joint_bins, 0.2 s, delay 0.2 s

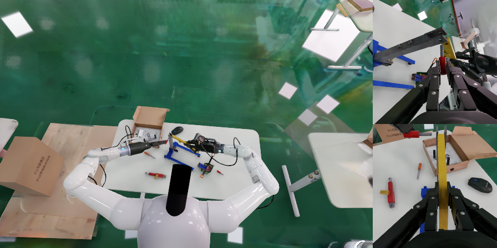R joints 92 -38 -57 80 -63 -53 30, 485 -34 265, 34 79 -51, 91 -41 -1, 12. L joints -97 27 88 -64 8 58 -47, 476 110 294, 42 -84 -33, -21 -45 87, 11. Camera -116 -36 1495, 52 0 -85, 3 -100 1

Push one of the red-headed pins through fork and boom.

128 127 127 129 127 129 130 0 128 128 128 128 128 128 128 0
